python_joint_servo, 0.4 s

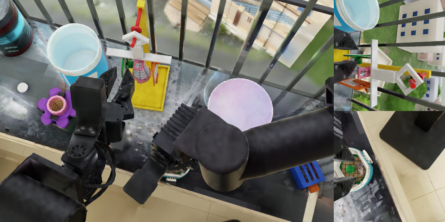R joints -59 -26 98 -114 29 52 78, 307 -12 33, 0 0 -100, 78 63 0, 28. L joints 0 20 -18 -134 31 58 18, 480 65 174, 80 -33 -50, -37 -93 2, 21. Camera 174 34 891, 28 -6 -96, -21 -98 0
right.servo_j([-1.036, -0.459, 1.702, -1.991, 0.509, 0.914, 1.362])
right.gripper.move(0.028)
left.servo_j([-0.005, 0.353, -0.323, -2.331, 0.544, 1.016, 0.308])
left.gripper.move(0.021)

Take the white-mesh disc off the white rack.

left.servo_j([-0.029, 0.346, -0.341, -2.286, 0.531, 0.995, 0.297])
left.gripper.move(0.019)
